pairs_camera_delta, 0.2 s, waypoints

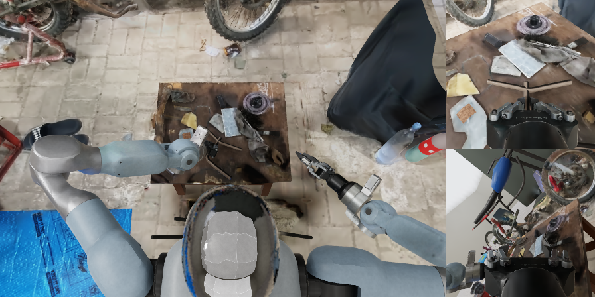R 259 19 1070, -63 -60 49, 57 7 82, 69. L -30 -14 1270, 31 -11 94, 83 52 -22, 11. Camera 1180, -2 -42 -91

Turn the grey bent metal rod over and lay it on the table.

R: position x=+0 y=+0 z=+0 rotation rx=+0.0 ry=+0.0 rz=+0.0 grip=+1 | L: position x=-5 y=-2 z=+2 rotation rx=+0.1 ry=-0.6 rz=-0.2 grip=-11
